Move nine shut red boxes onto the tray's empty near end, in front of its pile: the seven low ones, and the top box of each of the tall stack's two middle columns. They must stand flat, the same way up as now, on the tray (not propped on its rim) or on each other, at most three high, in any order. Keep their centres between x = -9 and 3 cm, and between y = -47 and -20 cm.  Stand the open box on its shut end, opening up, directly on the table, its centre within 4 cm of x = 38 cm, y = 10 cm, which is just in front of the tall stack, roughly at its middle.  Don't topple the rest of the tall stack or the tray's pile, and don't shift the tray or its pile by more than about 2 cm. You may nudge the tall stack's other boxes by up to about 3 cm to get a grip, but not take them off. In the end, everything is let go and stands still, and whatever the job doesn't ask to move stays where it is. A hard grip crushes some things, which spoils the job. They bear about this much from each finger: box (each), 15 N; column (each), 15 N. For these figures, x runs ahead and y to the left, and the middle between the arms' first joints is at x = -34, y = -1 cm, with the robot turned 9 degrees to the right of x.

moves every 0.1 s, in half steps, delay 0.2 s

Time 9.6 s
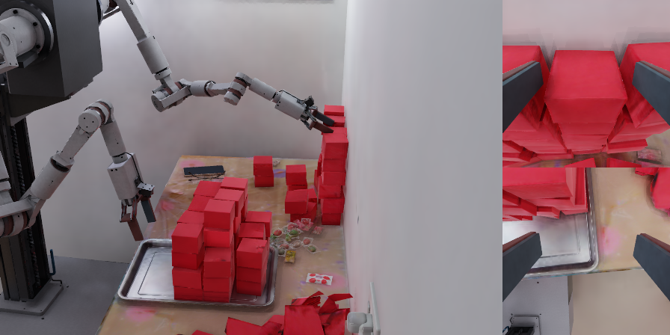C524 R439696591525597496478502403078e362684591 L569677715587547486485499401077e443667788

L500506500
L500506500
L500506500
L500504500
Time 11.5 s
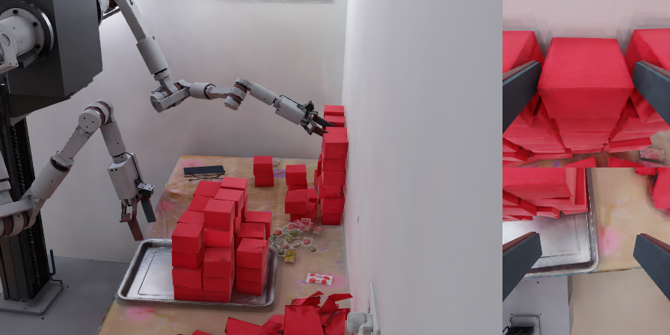C524 R439696591525597496478502403078e362684591 L569681715587547486485499401074e442668788

L500500500500500500495
L500500500500500500495
L500500500500500500495
L500500500500500500495
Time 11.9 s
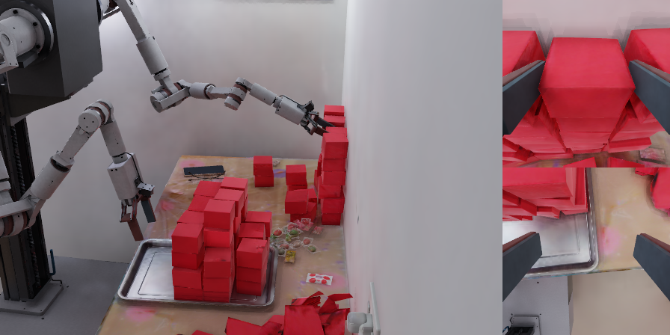C524 R439696591525597496478502403078e362684591 L569681715587547486485499401069e442668788

L500500500500500500495
L500500500500500500495
L500500500500500500495
L500500500500500500495
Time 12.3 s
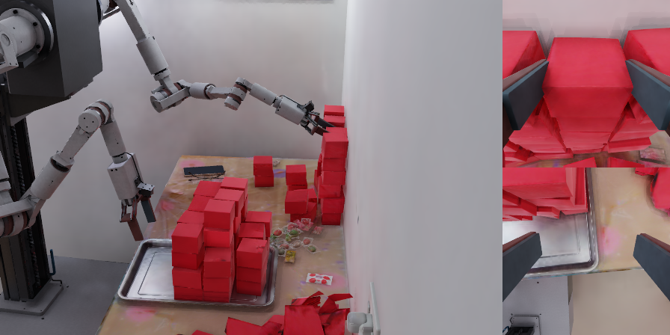C524 R439696591525597496478502403078e362684591 L569681715587547486485499401063e442668788

L500500500500500500495
hold
L500476500500500500507
L502450500
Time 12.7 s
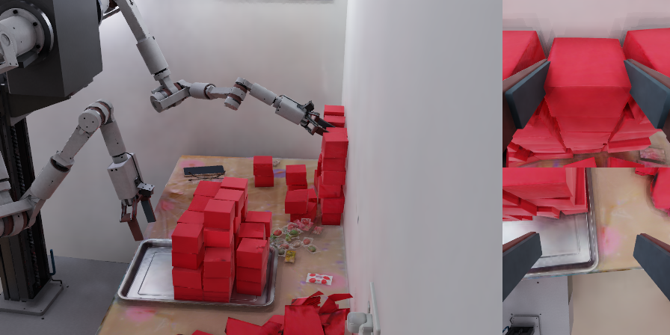C524 R439696591525597496478502403078e362684591 L569681715587547486485499401061e443668788

L472434504
L442426507
L430426508
L430430508
